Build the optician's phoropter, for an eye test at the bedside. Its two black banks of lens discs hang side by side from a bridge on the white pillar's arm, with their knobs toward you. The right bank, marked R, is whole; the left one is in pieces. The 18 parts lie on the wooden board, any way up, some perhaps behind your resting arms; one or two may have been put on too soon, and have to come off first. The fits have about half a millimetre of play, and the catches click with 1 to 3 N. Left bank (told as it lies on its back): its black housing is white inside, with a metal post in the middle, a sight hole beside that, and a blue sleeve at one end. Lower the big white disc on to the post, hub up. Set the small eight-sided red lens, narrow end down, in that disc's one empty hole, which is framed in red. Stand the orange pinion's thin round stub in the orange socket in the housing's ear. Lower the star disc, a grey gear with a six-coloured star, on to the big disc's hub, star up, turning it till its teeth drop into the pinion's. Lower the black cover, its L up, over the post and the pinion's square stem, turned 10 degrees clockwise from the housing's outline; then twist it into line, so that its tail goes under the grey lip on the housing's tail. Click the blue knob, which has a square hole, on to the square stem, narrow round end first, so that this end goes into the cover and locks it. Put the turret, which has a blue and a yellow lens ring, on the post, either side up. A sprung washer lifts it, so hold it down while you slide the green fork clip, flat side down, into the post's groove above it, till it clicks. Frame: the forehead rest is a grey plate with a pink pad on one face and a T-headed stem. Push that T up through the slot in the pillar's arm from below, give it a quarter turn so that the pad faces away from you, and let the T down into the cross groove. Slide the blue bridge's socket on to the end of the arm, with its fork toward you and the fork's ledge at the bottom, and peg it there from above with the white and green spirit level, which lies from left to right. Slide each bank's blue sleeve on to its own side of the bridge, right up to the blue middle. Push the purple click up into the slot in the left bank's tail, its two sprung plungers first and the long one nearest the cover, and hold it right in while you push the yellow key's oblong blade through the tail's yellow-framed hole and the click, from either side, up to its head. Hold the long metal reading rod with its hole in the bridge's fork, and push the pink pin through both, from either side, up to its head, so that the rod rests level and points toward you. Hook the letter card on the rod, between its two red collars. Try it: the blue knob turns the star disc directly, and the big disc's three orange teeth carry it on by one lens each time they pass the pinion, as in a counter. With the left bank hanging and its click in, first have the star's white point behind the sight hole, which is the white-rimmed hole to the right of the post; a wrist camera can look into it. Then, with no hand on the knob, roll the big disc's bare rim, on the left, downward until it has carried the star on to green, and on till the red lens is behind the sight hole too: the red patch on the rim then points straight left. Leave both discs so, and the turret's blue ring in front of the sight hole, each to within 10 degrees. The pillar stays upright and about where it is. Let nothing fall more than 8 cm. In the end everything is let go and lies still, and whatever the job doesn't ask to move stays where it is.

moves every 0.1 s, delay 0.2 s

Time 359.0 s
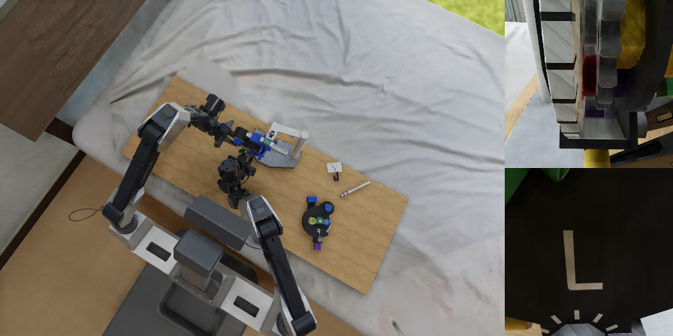C577 R500781332544544579588497453024 L490774336577550461455499411014

L508497487498504499490
L507497487498503499490
L505499489498502499490
L502501492
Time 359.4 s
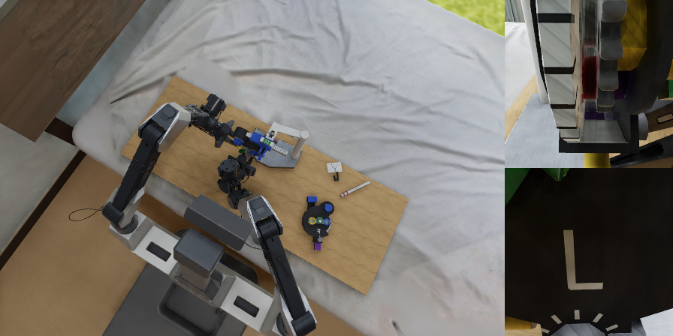C577 R499781332544544579588497453024 L490774336577550461455500411014

L501500494498501500490
L499501494
L498502496499501502490
L499502496
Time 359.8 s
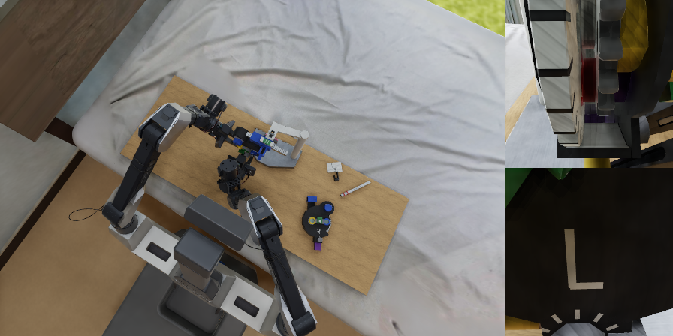C577 R499781332543544579588497453024 L490774336577549460454500411014

L500502495
L500502495
L500502495
L500502495
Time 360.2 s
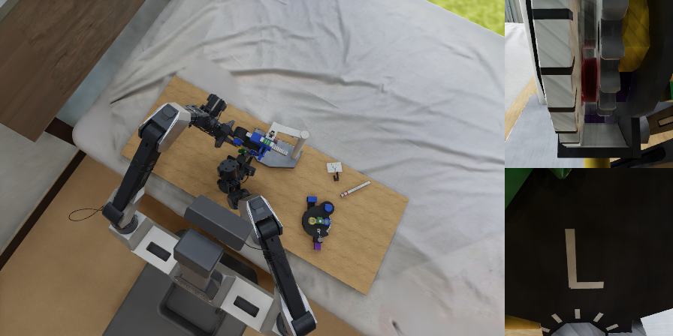C577 R499781332543544579588497453023 L490774336577550460454499411014

L500502495
L500502495
L500502496
L500501496
L500501496
R502504499 L500501497
R502507497498500499490 L500501497
R503511495497500498490 L500501497
R504514494496500498490 L500501497
R504517493495500498490 L500501498
R505520492494500498490 L500501498
R506523490494499497490 L500501498
R506525489493499496490
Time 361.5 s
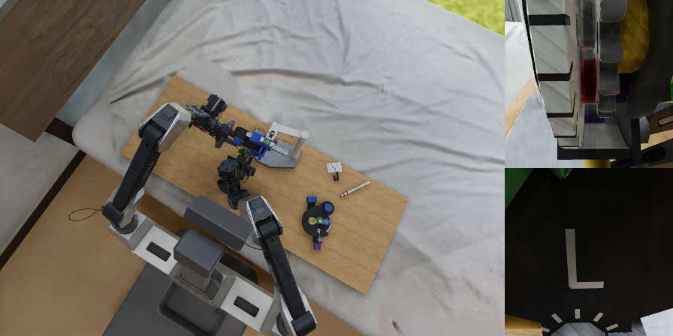C577 R499781332543544579588497453023 L490774336577550460454500411014

R506528488492499496490
R506531487491499496490
R505533485490499496490
R505535484490499496490
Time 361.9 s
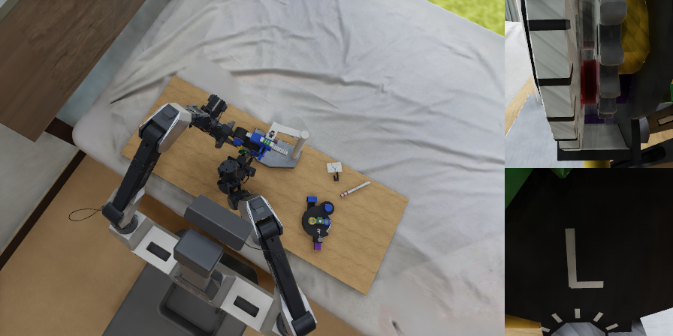C577 R499781332543544579588496454023 L490774335577550460454499411014

R505536484490499496490
R505538483489498495490
R505540481488498495490
R504541481488498495490
R505542481488498495490
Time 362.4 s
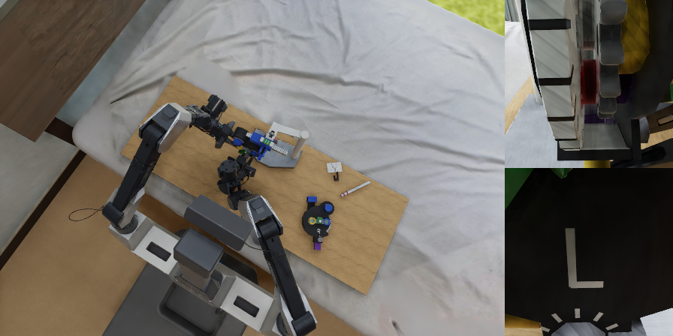C577 R499781331543544579589496454023 L490774335576550459454499411014

R505543480488498494490
R505543480488498494514
R505543480488499495509
R505543480488499495507
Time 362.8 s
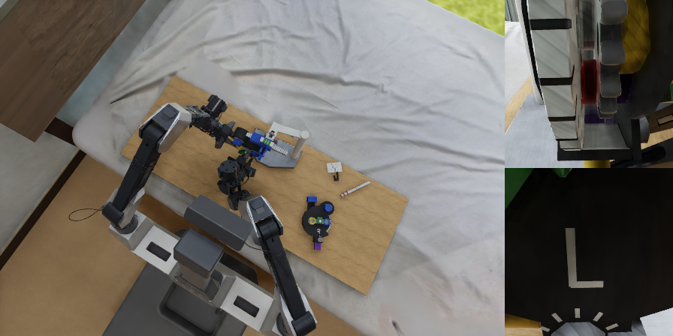C577 R499781331543544579589495454024 L490774335576550459454499411014

R505543481488499495500
R505543481488499495500
R505543481488499495500
R503537483490498496500
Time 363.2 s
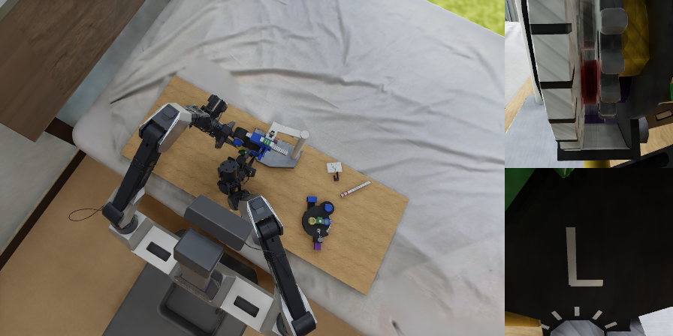C577 R499781331543544579589494454032 L490774335576550459454499411014

R502530486492499497500
R502519491495500498500
R500506498
hold
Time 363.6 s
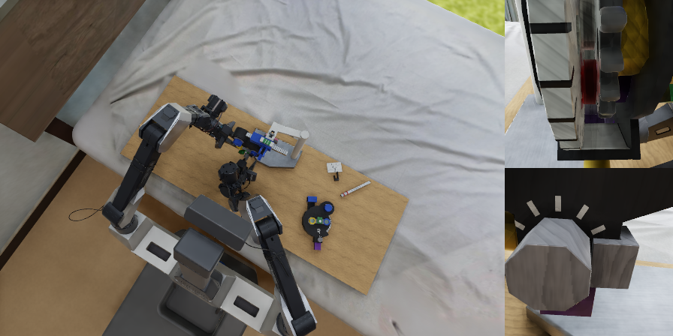C577 R501790327545549575589487455032 L490774335576550459454499411014

hold
hold
R493493494
R488487488501499501500
R485487482
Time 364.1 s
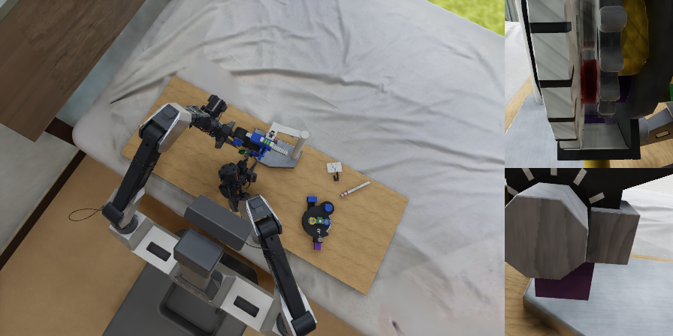C577 R501792326545550574588486455032 L490774335576550459454499411014

R485487483
R488491485
R492493488
R494494493
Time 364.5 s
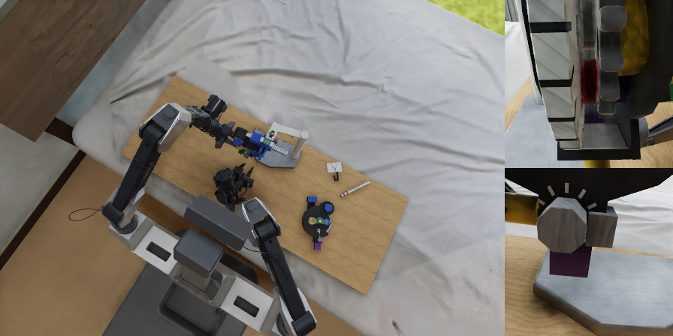C577 R497789321545550574589486456032 L490774335576550459454499411014

R495495495
R496496494
R495497493
R495497494
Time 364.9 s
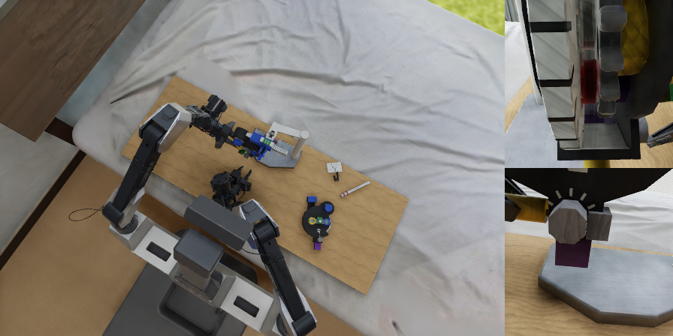C577 R495788317545550574589486456032 L490774335576550459454499411014

R494496494
R495497495
R497497497
R498497499
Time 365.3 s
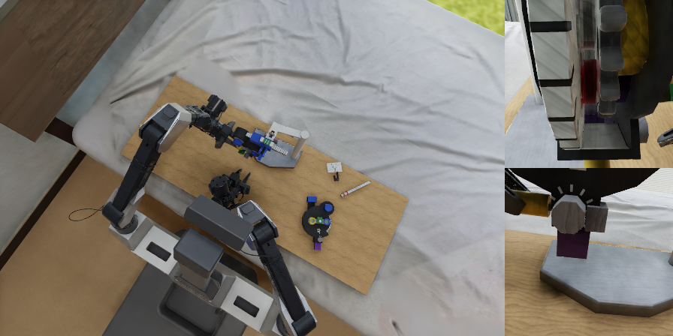C577 R494788314545550574589486456032 L490774335576550459454499411014

R499497500
R499497501
R499497501
R499497501
R499498501
hold
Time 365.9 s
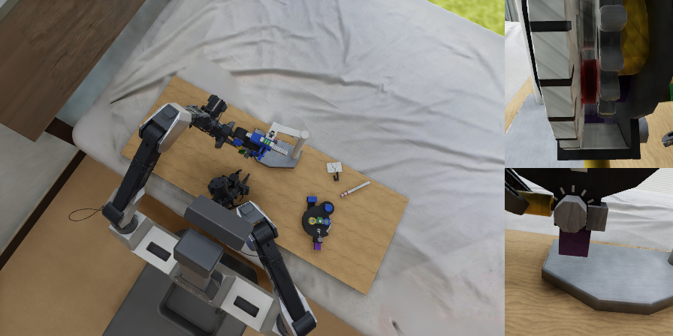C577 R494788314544550574589487456032 L490774335576550459454499411014

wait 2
L501499498
L503499496499500499490
L504498495
L505497494499502499490
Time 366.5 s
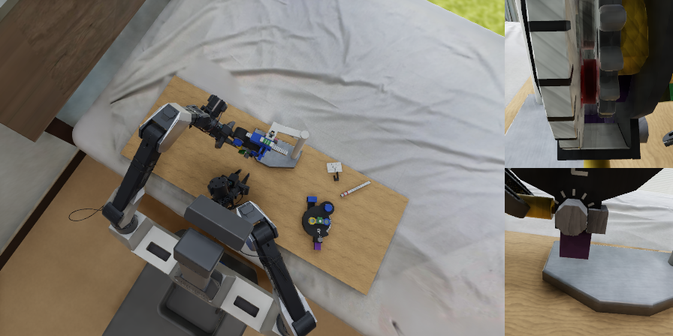C577 R493787314544550575589487456032 L490774335577550460454499411014

L506497493
L507497492
L507497491499502498490
L508496491499503498490
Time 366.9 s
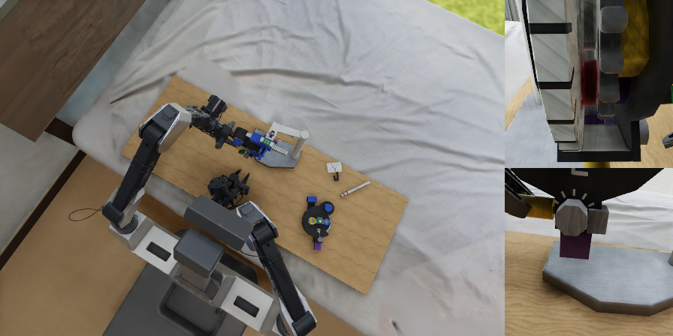C577 R493787314544550575589487456032 L491774335577550460454498411014

L507496491499503498490
L507497491499503498490
L507497491499503498490
L507497491499502498490
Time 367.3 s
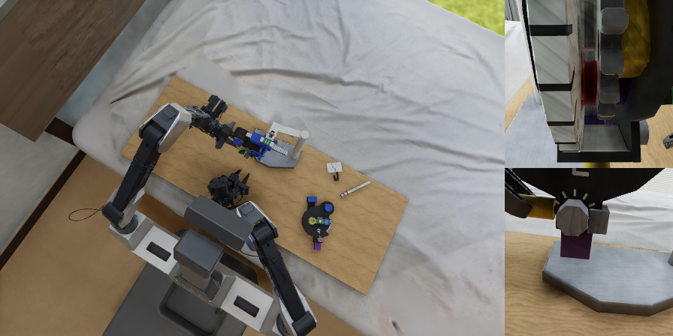C577 R493787314544550575589487456032 L491774335577550460454498411014

L507497491499502498490
L507496491499503498490
L506496491499503498490
L507496491498503498490
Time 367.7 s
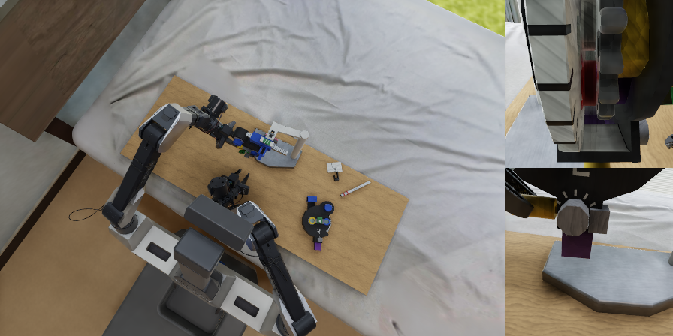C577 R493787314544550575589487456032 L491774335577550460455499411014

L507496491499503498490
L507497491499502498490
L507496491499502498490
L506496491499503498490
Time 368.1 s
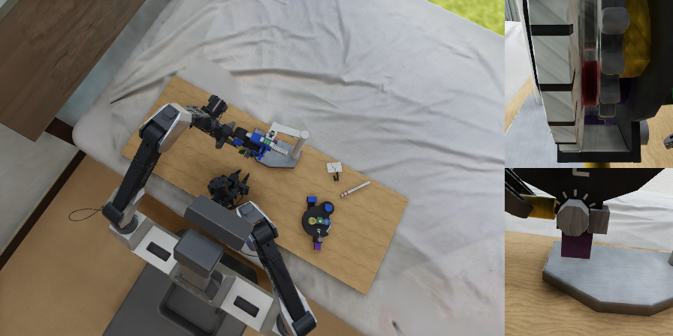C577 R493787314544550575589487456032 L491774335577550460454498411014

L506496491499503498490
L507496491499503498490
L507496491499502498490
L507496491499502498490
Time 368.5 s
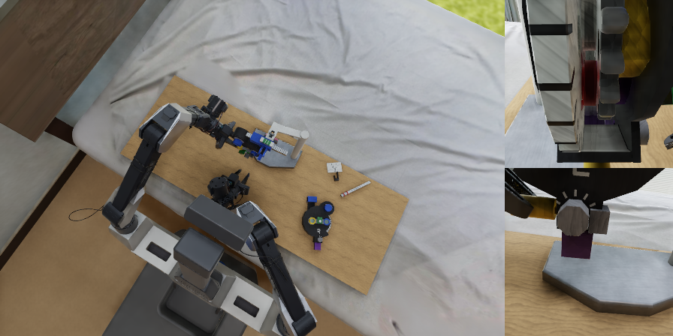C577 R493787314544550575589487456032 L491774335577550460454498411014

L506496491499503498490
L506496491499503499490
L507496491499503499490
L507496491499503498490
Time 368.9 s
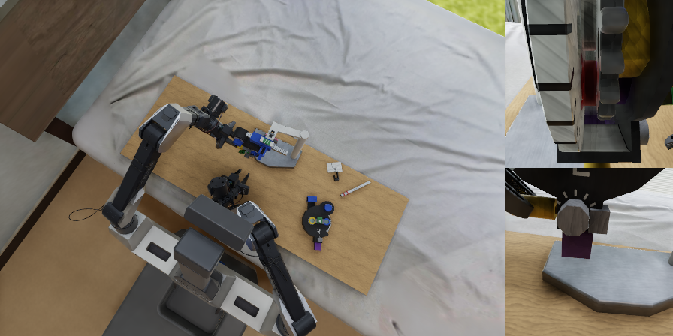C577 R493787314544550575589487456032 L491774335577550460455498411014

L507497491499503498490
L507497491499502498490
L505497493
L502498496500501499490
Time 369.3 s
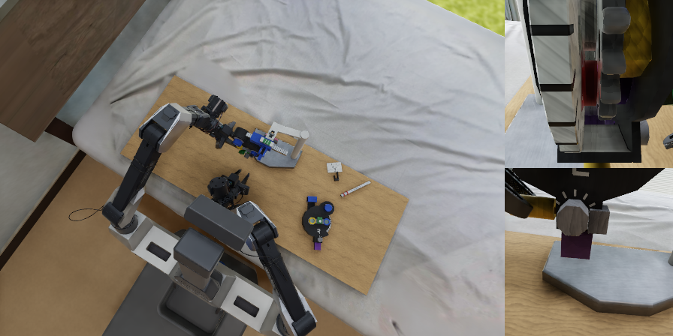C577 R493787314544550575589487456032 L491774335577550460454498411014

L500499497
L498499499
L498500500499500500490
L498500502
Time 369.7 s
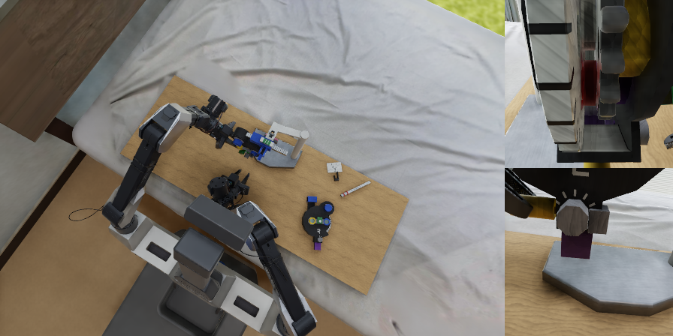C577 R493787314544550575589487456032 L491774335577550460454498411014

L498500502500499500514
L498500502500499501508
L499500502500500500505
L500498503
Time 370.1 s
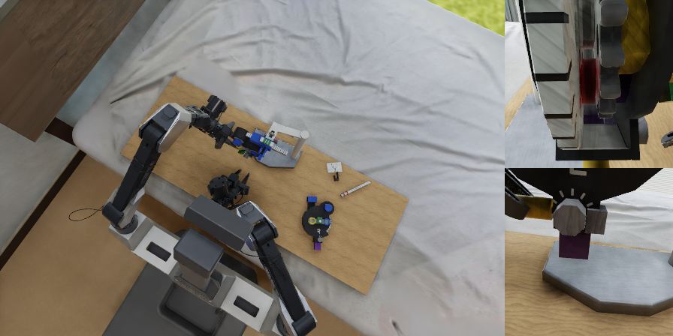C577 R493787314544550575589487456032 L490775334577550459454497411019

L500499504
L500499503
L496498505
L493498506
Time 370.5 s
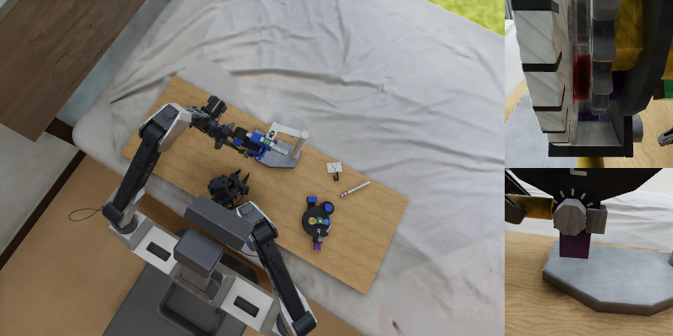C577 R493787314544550575589487456032 L490775334576550459454496411022

L491499507
L491499507
L492500506
L492500506
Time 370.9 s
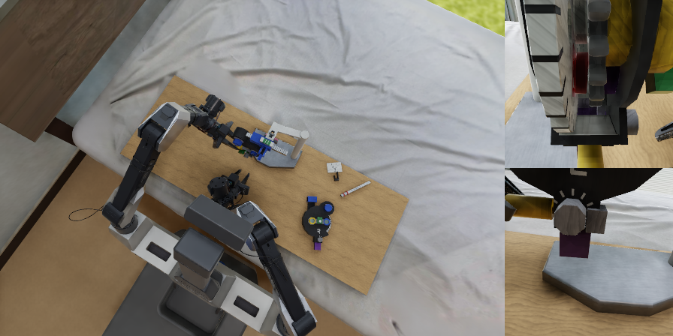C577 R493787314544550575589487456032 L488775335576550458453497412022

L492500506
L494500505
L497500503500499500478
L499500502500499500478
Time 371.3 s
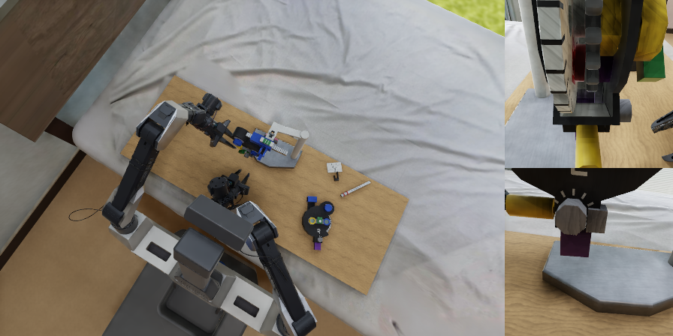C577 R493787314544550575589487456032 L485775336576550458454497411022

L500500502500500500490
hold
hold
hold
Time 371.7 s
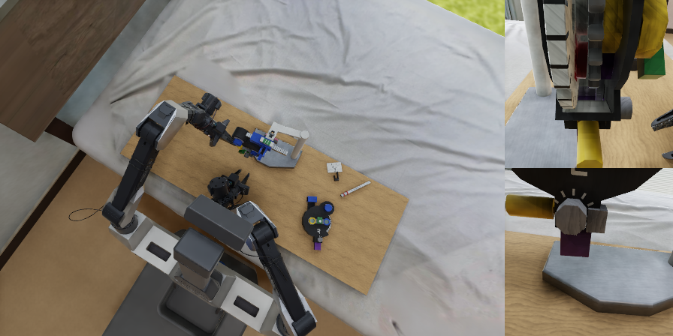C577 R493787314544550575589487456032 L485775337576550459454497411000

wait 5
L501499498
L503499497
L504498496
L504498495500501499500
L505497495
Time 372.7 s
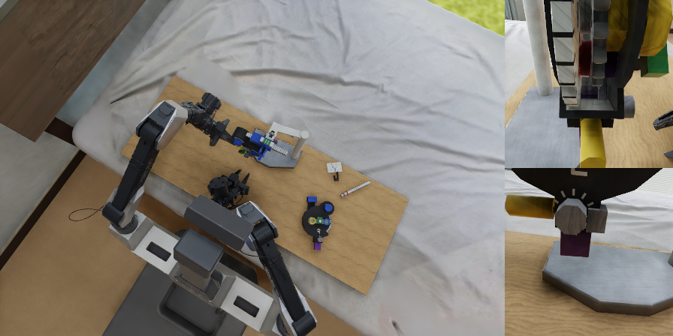C577 R493787314544550575589487456032 L485775337576550459454497411000

L506497495
L506497495
L505497495500501499500
L505496494
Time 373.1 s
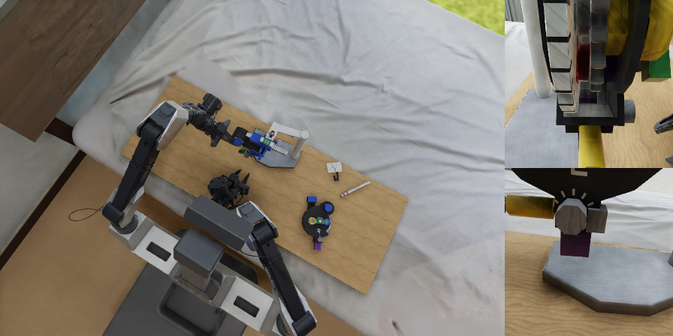C577 R493787314544550575589487456032 L486775337577549459454497411000

L506496494
L505496494
L504496495
L503496496
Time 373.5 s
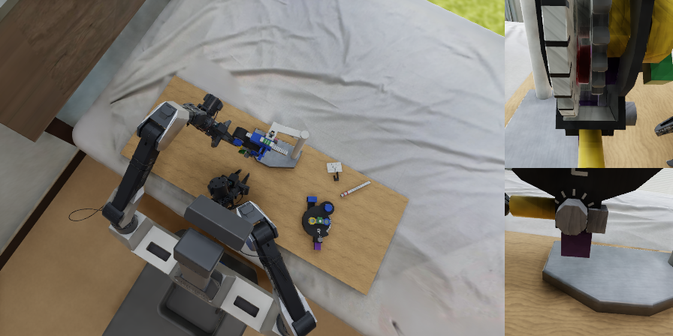C577 R493787314544550575589487456032 L487775336577549459454497411000

L503497496
L503497496
L503497496
L503497497
L503497497
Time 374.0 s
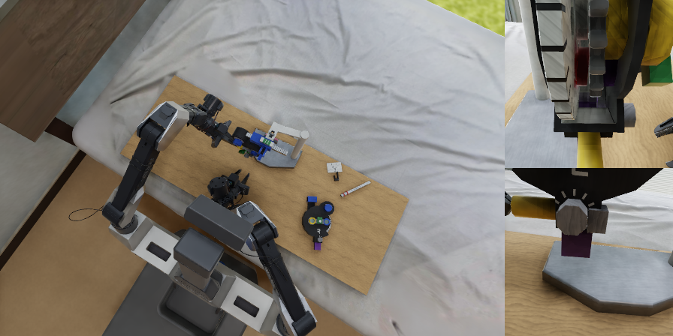C577 R493787314544550575589487456032 L487775336577549459454497411000

L503498497
L502498497
R505498504494492495500 L496498501
R510497508487484491500 L490499505
R514488511485480489500 L484498510502501497500
R519481514485479488500 L479499517506500497500
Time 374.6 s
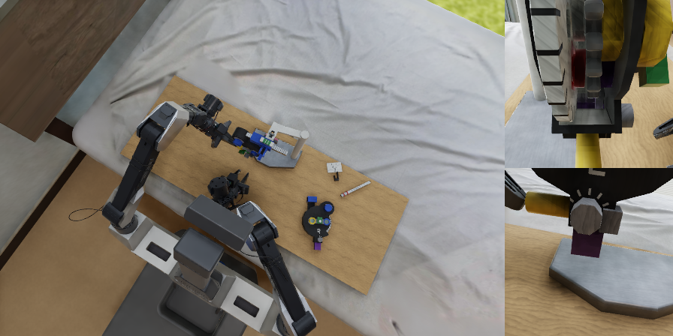C577 R492787314540552575592480465032 L486774335576548458453497412000

R507468510496488496500 L478495522515502492500
R497459505507497503500 L482489522523505486500
R484453498517507512500 L487483521532509479500
R475450492524514518500 L491479519538512476500
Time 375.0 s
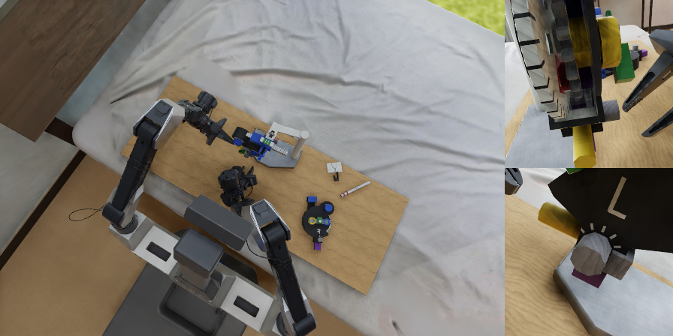C577 R497782318530560574593465490032 L482772337578546458448511415000

R474458491521513518500 L493477520540511475500
R476469491516510515500 L494476519541511475500
R487484495509505508500 L493478519541510477500
R494494498503501503500 L493479518540509479500
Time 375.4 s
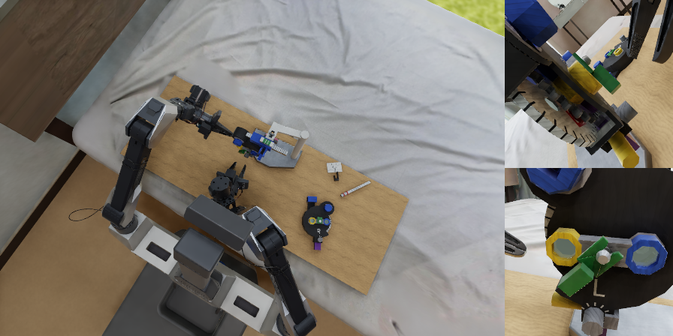C577 R489763316532543585594494467032 L481762343587534464451574453000

L493483516533506483500
L493487514525504487500
L493495511513501494500
R501501500 L494501509503498500500
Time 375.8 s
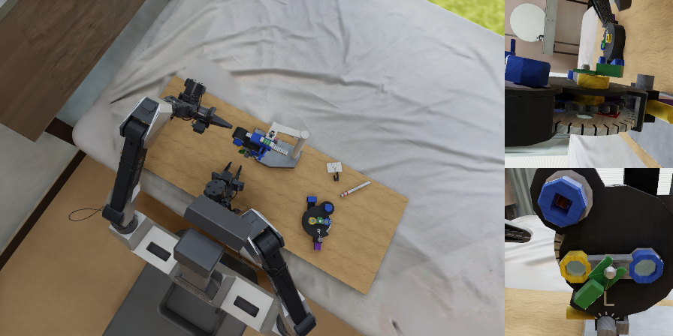C577 R486760315532539586594501465032 L481754347590526466472596500000

L495503508
L495503507
L495503507
L495503507
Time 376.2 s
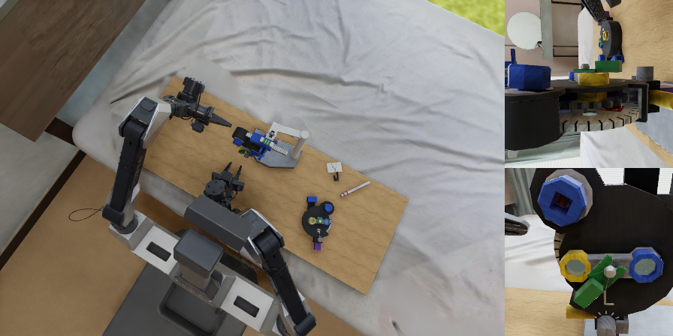C577 R486760315532540586594500465032 L481752348591524466479597512000

L496502505
L498502503
L499502502
hold
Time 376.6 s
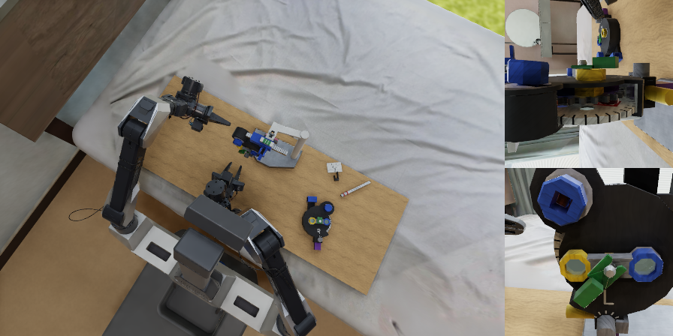C577 R486760315532540586594500465032 L480752349591525468478597512000

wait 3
L506498492
L511496484499501500500
L516493476
L520490474499502498500
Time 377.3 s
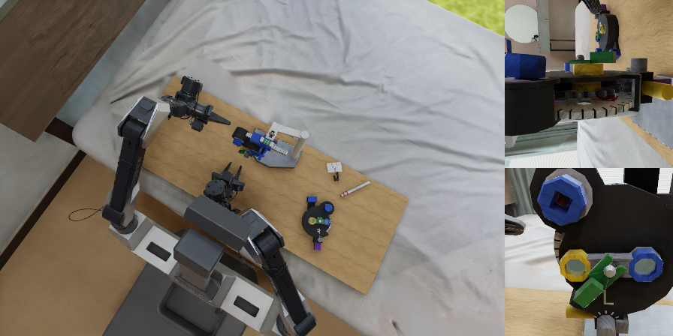C577 R486760315532540586594500465032 L480753350592525469477597512000

L519493477500502498500
L516497480500503498500
L511500485
L508502489499502500500
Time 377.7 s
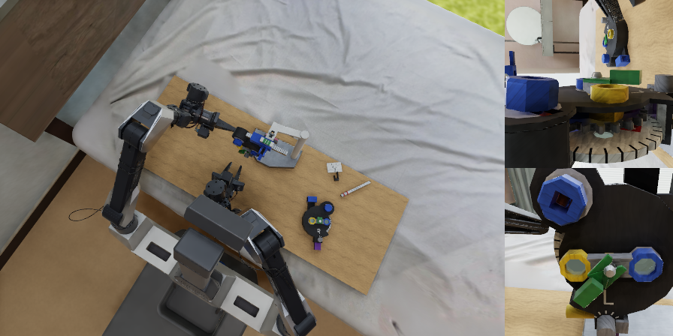C577 R486760315532540586594500465032 L486751342592524468478597510000

L504506493
L502508494
L501513494
L500518494
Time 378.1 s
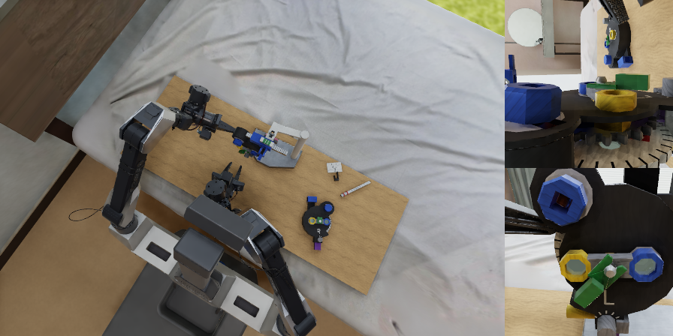C577 R486760315532540586594500465032 L488751341592523468479597511000

L501520494
L502522493
L505522491
L508522489498502500500
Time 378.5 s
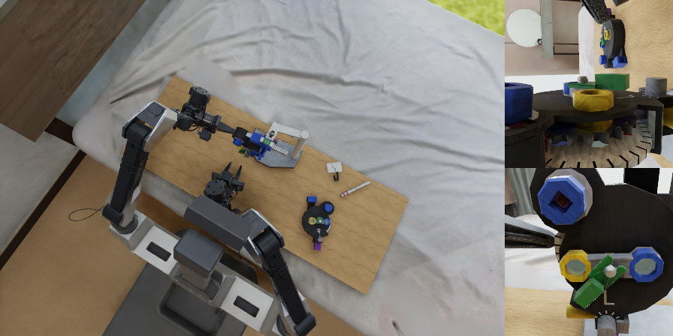C577 R486760315532540586594500465032 L487756342592523468479597511000

L511519488499503499500
L512516487499503499500
L512512488499503499500
L510507489500503498500
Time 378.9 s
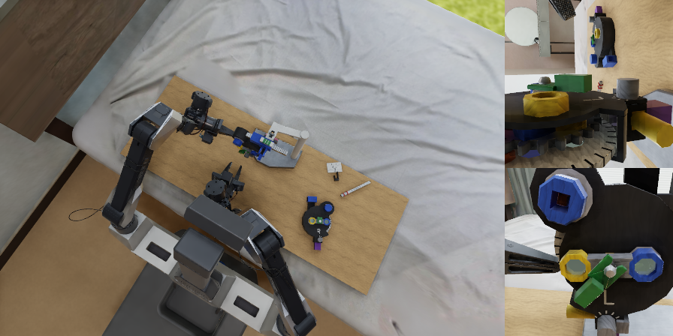C577 R486760315532540586594500465032 L488763341592524468479597511000

L504504493
L499503498500501499500
L494499503
L490495508
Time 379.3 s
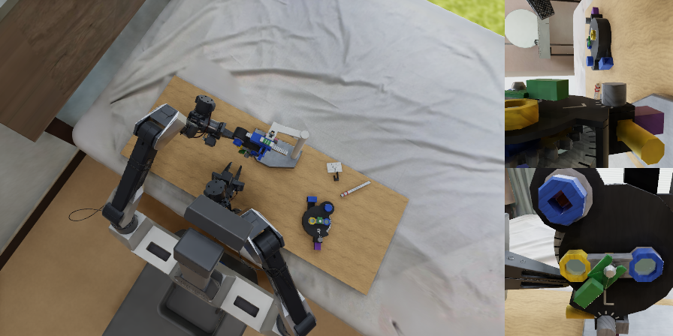C577 R486760315532540586594500465032 L490767340592523467479597511000

L486487514500499501500
L485480518
L486472519
L487470519
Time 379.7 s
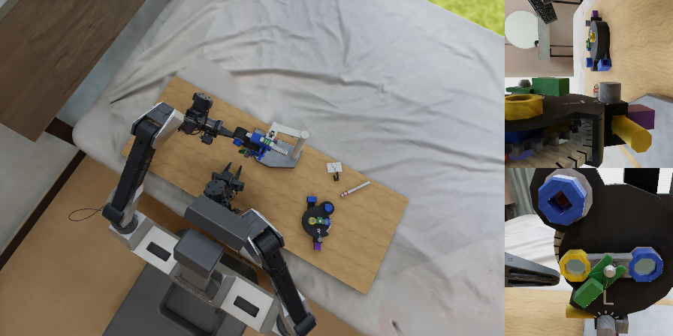C577 R486760315532540586594500465032 L486765342591524466478597510000

L489474516
L491478513
L495487507
L498494503
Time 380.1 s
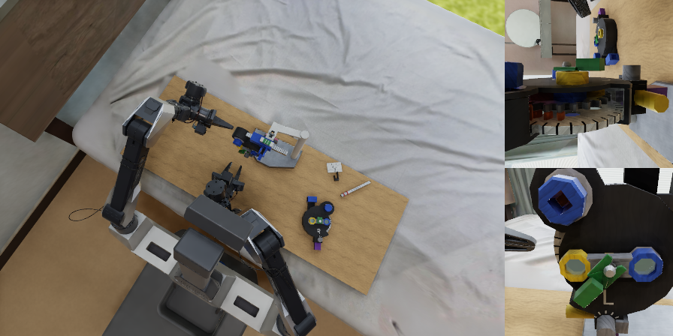C577 R486760315532540586594500465032 L482757348591524467478597511000

L499497499
L500498499
L500498499
L500498499
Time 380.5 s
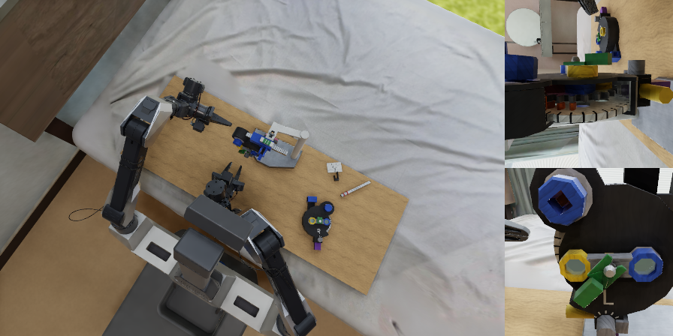C577 R486760315532540586594500465032 L481755350591524467479597511000

L500498499
hold
hold
hold
hold
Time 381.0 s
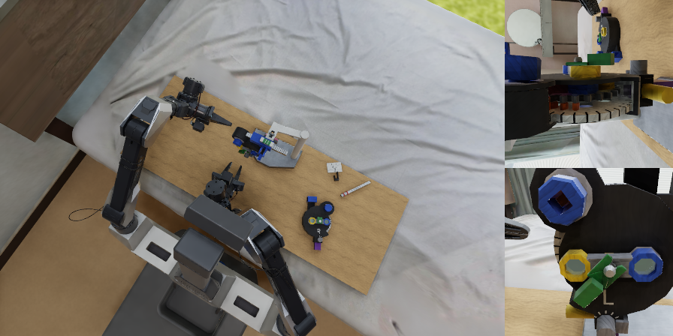C577 R486760315532540586594500465032 L481754350592524467479597511000

L504497492
L509493484499499500500
L514490478
L517488475
L516491478
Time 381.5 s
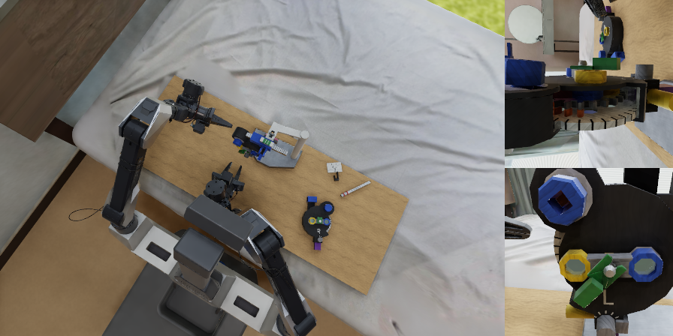C577 R486760315532540586594500465032 L482753347592523469478597509000

L515496482
L511501488499501500500
L507504491
L503507495
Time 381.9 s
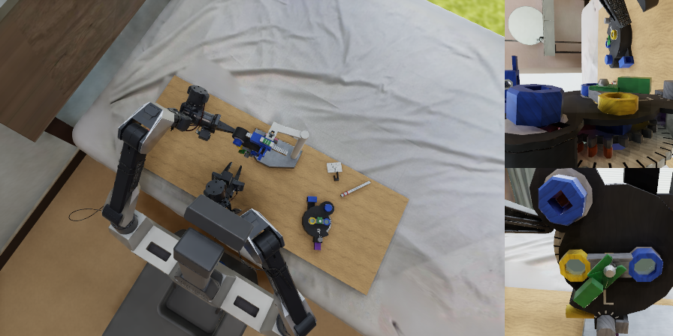C577 R486760315532540586594500465032 L487750340592523469479597510000

L502510496499501501500
L501516496
L500521496
L501525496
